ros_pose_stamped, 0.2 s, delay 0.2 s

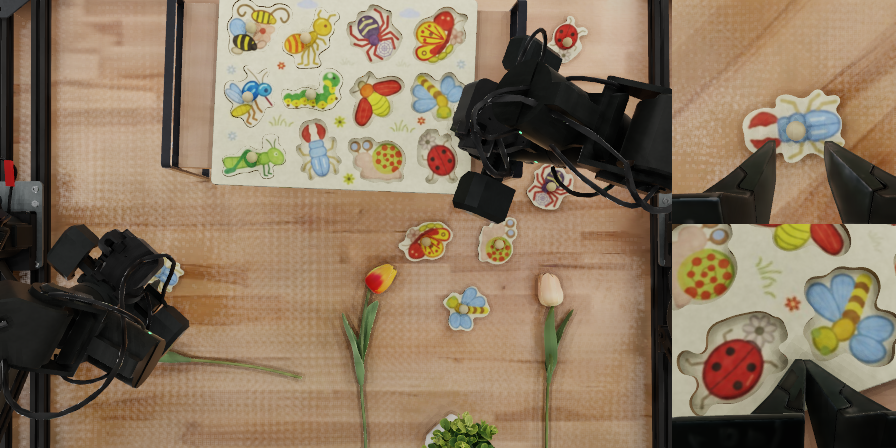R 119 -128 164, 19 52 -83, 94 -34 1, 0. L -57 271 42, 18 -17 -97, -68 -74 0, 26. Camera 3 5 871, 1 1 -100, 0 -100 -1
right_pose: {position: {x: 0.1190, y: -0.1284, z: 0.1643}, orientation: {x: -0.784, y: -0.550, z: -0.238, w: 0.163}}
right_gripper: {position: 0.0000}
left_pose: {position: {x: -0.0566, y: 0.2710, z: 0.0416}, orientation: {x: 0.925, y: -0.360, z: 0.115, w: 0.046}}
left_gripper: {position: 0.0259}

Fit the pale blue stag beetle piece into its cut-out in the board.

right_pose: {position: {x: 0.1190, y: -0.1284, z: 0.1642}, orientation: {x: -0.784, y: -0.550, z: -0.238, w: 0.163}}
left_pose: {position: {x: -0.0514, y: 0.2661, z: 0.0163}, orientation: {x: 0.923, y: -0.363, z: 0.118, w: 0.045}}
left_gripper: {position: 0.0240}
